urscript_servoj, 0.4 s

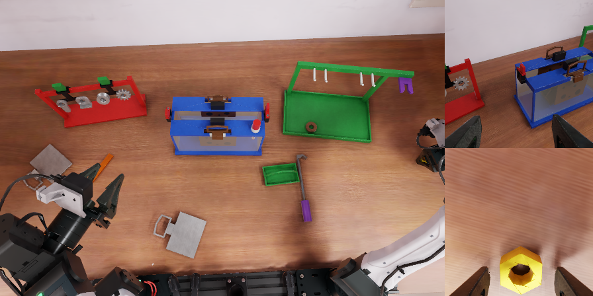R joints -49 128 95 -52 -9 -66, 310 -565 18, 17 4 -98, 29 -96 1, 44. L joints 39 32 28 -24 64 27, 232 251 249, 88 -43 -20, -44 -90 -1, 50. Camera 72 27 797, 35 -1 -94, -4 -100 0
servoj([-0.8565, 2.2418, 1.6640, -0.9063, -0.1618, -1.1488]) # right
rq_move(131) # right
servoj([0.6878, 0.5614, 0.4951, -0.4246, 1.1151, 0.4695]) # left
rq_move(116) # left

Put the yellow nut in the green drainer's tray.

servoj([-0.8534, 2.2541, 1.6738, -0.9078, -0.1667, -1.1417]) # right
rq_move(128) # right
